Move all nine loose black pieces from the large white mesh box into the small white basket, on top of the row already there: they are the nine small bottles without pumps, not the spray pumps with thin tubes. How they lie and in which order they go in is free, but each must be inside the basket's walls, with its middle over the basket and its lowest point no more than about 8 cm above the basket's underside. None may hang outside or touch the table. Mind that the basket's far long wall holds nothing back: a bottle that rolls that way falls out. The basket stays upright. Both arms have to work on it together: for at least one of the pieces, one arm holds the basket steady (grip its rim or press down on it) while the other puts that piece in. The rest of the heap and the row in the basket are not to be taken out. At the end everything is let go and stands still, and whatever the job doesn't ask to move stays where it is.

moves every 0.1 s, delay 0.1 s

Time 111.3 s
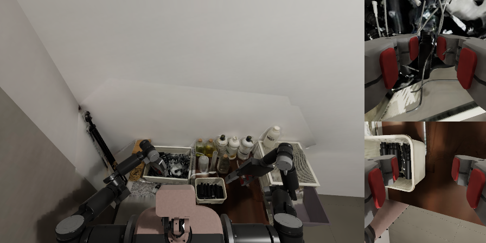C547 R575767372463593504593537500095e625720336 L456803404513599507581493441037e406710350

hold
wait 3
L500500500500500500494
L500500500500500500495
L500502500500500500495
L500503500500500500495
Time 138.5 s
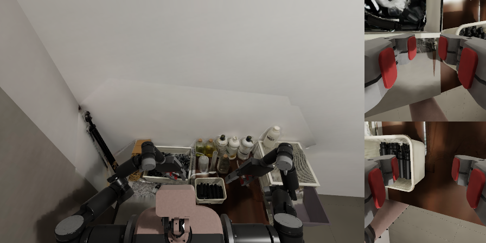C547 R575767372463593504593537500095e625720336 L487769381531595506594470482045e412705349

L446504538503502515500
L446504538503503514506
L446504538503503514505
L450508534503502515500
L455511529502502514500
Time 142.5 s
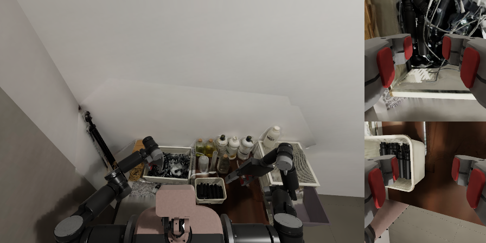C547 R575767372463593504593537500095e625720336 L443791407494599512596509475057e410703350

hold
hold
L500500500500500500506
hold
hold
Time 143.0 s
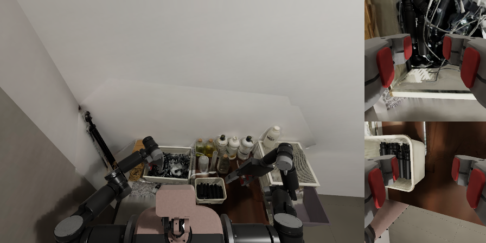C547 R575767372463593504593537500095e625720336 L443791407494599512596509475056e410703350

hold
hold
hold
hold
hold
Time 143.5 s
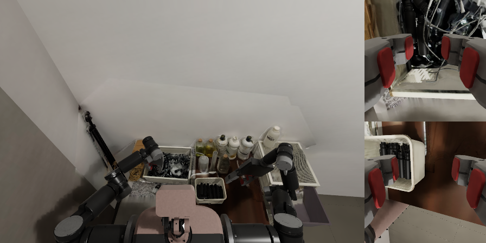C547 R575767372463593504593537500095e625720336 L443791407494599512596509475055e410703350

hold
hold
hold
L500500500500500500505
hold
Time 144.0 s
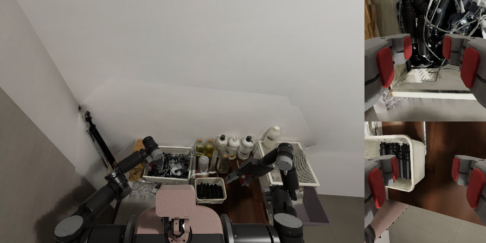C547 R575767372463593504593537500095e625720336 L443791407494599512596509475058e410703350

hold
hold
L500500500500500500506
hold
hold
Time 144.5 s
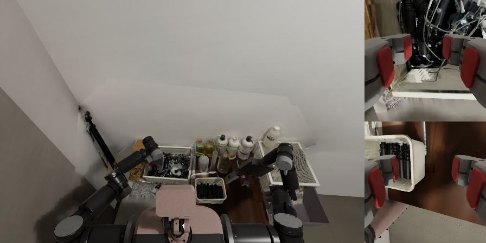C547 R575767372463593504593537500095e625720336 L443791407494599512596509475058e410703350

hold
L500500500500500500505
hold
hold
hold
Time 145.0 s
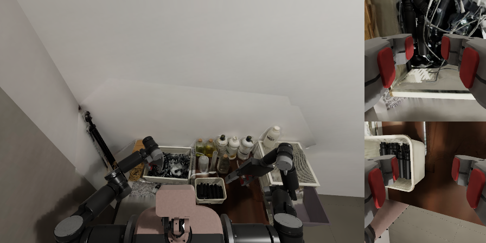C547 R575767372463593504593537500095e625720336 L443791407494599512596509475055e410703350

hold
hold
hold
L500500500500500500506
hold
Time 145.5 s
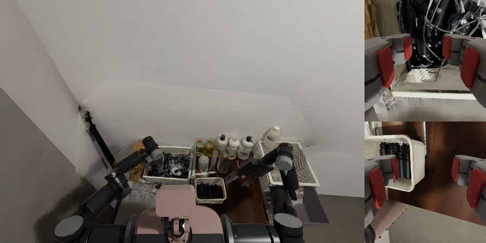C547 R575767372463593504593537500095e625720336 L443791407494599512596509475058e410703350

hold
hold
L500500500500500500505
hold
hold
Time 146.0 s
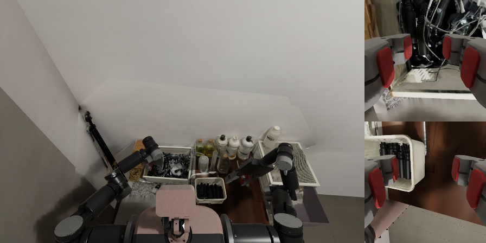C547 R575767372463593504593537500095e625720336 L443791407494599512596509475055e410703350

hold
hold
hold
hold
L500500500500500500505
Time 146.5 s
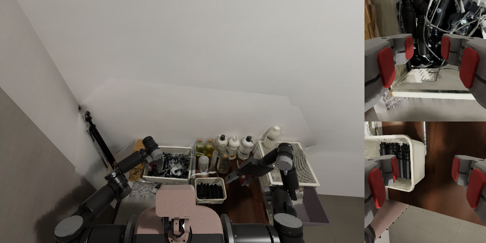C547 R575767372463593504593537500095e625720336 L443791407494599512596509475055e410703350

hold
hold
hold
L500500500500500500506
hold
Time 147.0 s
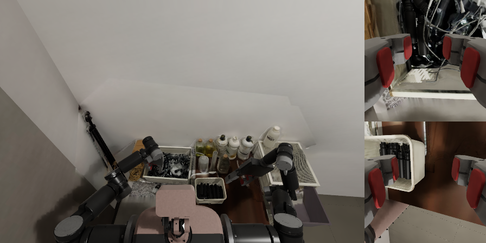C547 R575767372463593504593537500095e625720336 L443791407494599512596509475058e410703350

hold
hold
L500500500500500500505
hold
hold
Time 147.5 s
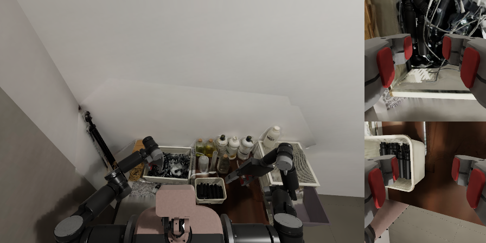C547 R575767372463593504593537500095e625720336 L443791407494599512596509475055e410703350

hold
L500504502498498497485
L500507503496497494481
L500507504496496494500
L500507506496496494506
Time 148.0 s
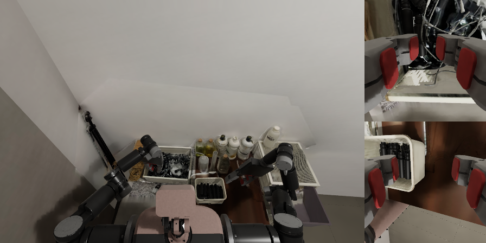C547 R575767372463593504593537500095e625720336 L443794408499600508597503477038e410701351

L500508505496497494500
L500506503496497495500
L501506501499498497507
L501507501
L500510500501500499500
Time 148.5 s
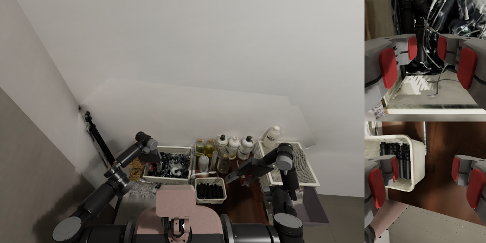C547 R575767372463593504593537500095e625720336 L443797410507600504598494481038e412694351

L499510499
L500507499501500500506
L502503499e494509500
L505503498
L507504498
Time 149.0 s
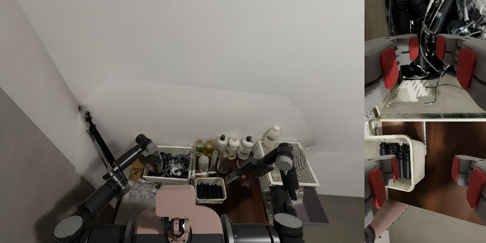C547 R575767372463593504593537500095e625720336 L444800410508600506598493481036e408701351

L505503499500500500505
L505504499
L506506499
L506506499500500500505
L504506499
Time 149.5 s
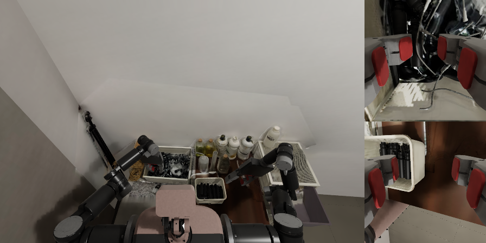C547 R575767372463593504593537500095e625720336 L445802411507600507598494482040e410701351

L501509496
L501503497
L500500500500500500507
L500500500500500500500
L499504494
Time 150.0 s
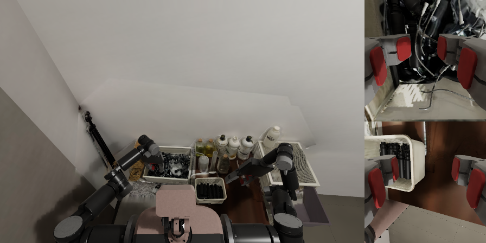C547 R575767372463593504593537500095e625720336 L446801412507599508598495480037e410700351

L499497498499499500505
L500493499
L500495500
L501498500500500500505
hold
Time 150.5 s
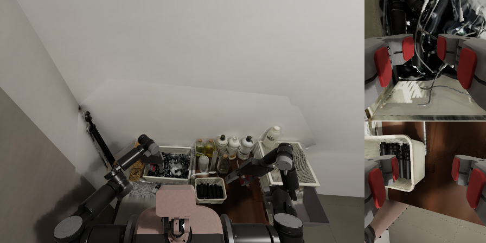C547 R575767372463593504593537500095e625720336 L446800410507600506598494481040e411700351

Le496504500
Le496504501
L501500500500500500505e496504501
Le496504501
Le495505501
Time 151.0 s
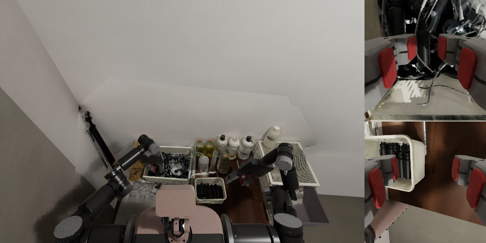C547 R575767372463593504593537500095e625720336 L446801410507600506598494482038e411700350

Le495505501
Le495505501
Le495505501
Le495505501
Le495505501
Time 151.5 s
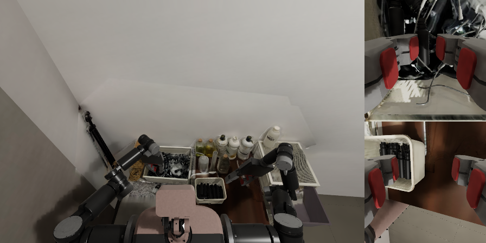C547 R575767372463593504593537500095e625720336 L447801410507600506598494482036e411699350

Le495505501
Le494505501
Le494505501
L499500500500500500505e495505501
Le495505501
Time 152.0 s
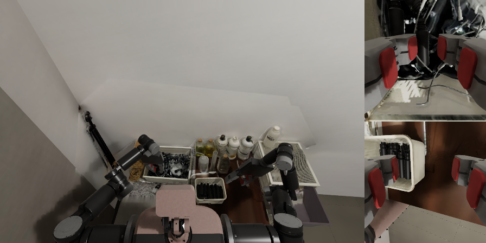C547 R575767372463593504593537500095e625720336 L447800410507600506598494482040e411699350

Le495504501
Le495504501
L500500500500500500506e496504501
Le496505501
Le495504501
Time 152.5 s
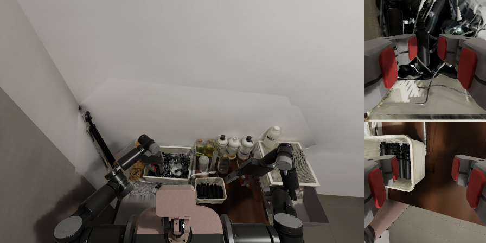C547 R575767372463593504593537500095e625720336 L447800410507600506598494481038e411699350

Le495504501
L500500500500500500507e496504501
Le496504501
Le496504501
Le496504501
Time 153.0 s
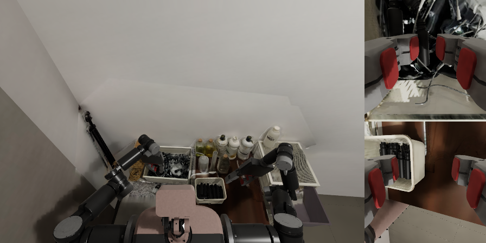C547 R575767372463593504593537500095e625720336 L447800410507600506598494481035e411699350

L500500500500500500505e496504501
Le495504501
Le496504501
L500500500500500500505e496504501
Le496504501
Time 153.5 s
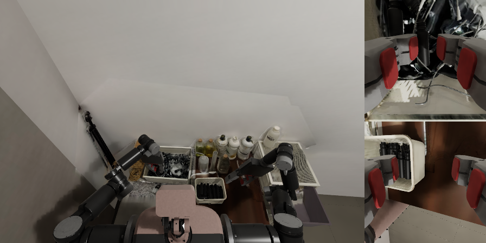C547 R575767372463593504593537500095e625720336 L447800410507600506598494481039e411699350

Le496504501
Le496504501
L500500500500500500505e496504501
Le496504501
Le496504501
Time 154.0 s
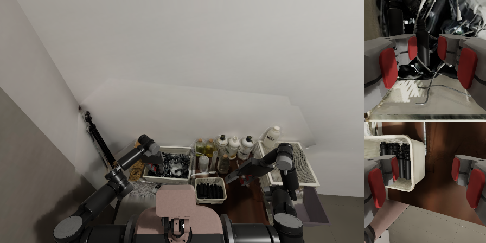C547 R575767372463593504593537500095e625720336 L447800410507600506598494481039e411699350

Le495504501
L500500500500500500507e495504501
Le496504501
Le496504501
Le496504501
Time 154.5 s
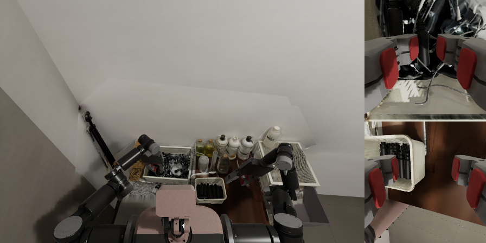C547 R575767372463593504593537500095e625720336 L447800410507600506598494481035e411699350

L500500500500500500506e496504501
Le496504501
Le496504501
Le496504501
L500500500500500500506e496504501
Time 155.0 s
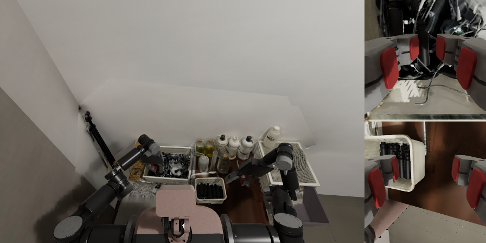C547 R575767372463593504593537500095e625720336 L447800410507600506598494481034e411699350

Le495504501
Le496504501
Le496504501
L500500500500500500505e496504501
Le496504501
